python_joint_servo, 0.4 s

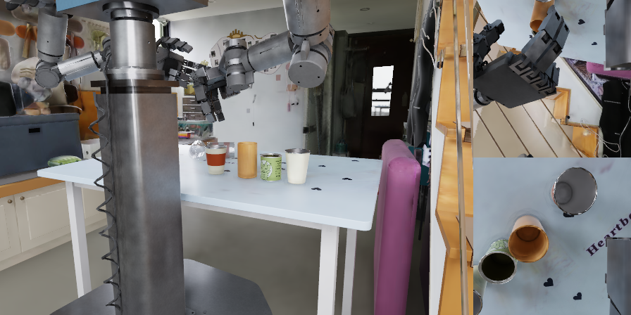R joints 135 -98 -5 69 -31 -36 -108, 363 25 217, -1 -24 -97, -100 -8 3, 112, tips -104 -21 159, -174 -140 148, -152 -163 149, -51 -80 42, -35 -101 42. L joints -96 -60 -56 125 -166 48 -121, 447 199 409, -19 -98 -11, 59 -2 -81, 118, tips -106 27 156, -168 152 140, -146 175 142, -47 84 39, -29 104 40. Camera -530 -624 281, 83 53 -19, 54 -84 -1
right.servo_j([2.364, -1.702, -0.088, 1.205, -0.547, -0.636, -1.886])
right.gripper.move(0.112)
right.move_thumb(-0.104, -0.021, 0.159)
right.move_index(-0.174, -0.140, 0.148)
right.move_middle(-0.152, -0.163, 0.149)
right.move_ring(-0.051, -0.080, 0.042)
right.move_little(-0.035, -0.101, 0.042)
left.servo_j([-1.671, -1.056, -0.976, 2.183, -2.890, 0.832, -2.114])
left.gripper.move(0.118)
left.move_thumb(-0.106, 0.027, 0.156)
left.move_index(-0.168, 0.152, 0.140)
left.move_middle(-0.146, 0.175, 0.142)
left.move_ring(-0.047, 0.084, 0.039)
left.move_little(-0.029, 0.104, 0.040)

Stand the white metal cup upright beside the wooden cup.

finish()
